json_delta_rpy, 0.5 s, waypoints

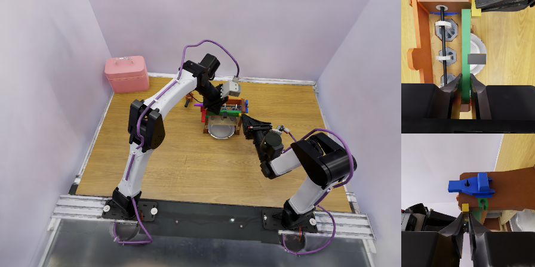R 373 -132 149, 98 18 1, 0 5 -100, 9. L 394 -17 155, 0 -64 -77, -100 -2 1, 12. Camera -171 36 843, 54 2 -84, 6 -100 2

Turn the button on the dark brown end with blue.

{"right": {"position": {"x": 0.2, "y": -0.1, "z": -1.9}, "rotation": {"roll": -0.2, "pitch": 0.3, "yaw": 0.1}, "grip": 0.30}, "left": {"position": {"x": -0.9, "y": -1.0, "z": 0.5}, "rotation": {"roll": -0.4, "pitch": 0.2, "yaw": -0.2}, "grip": 0.31}}
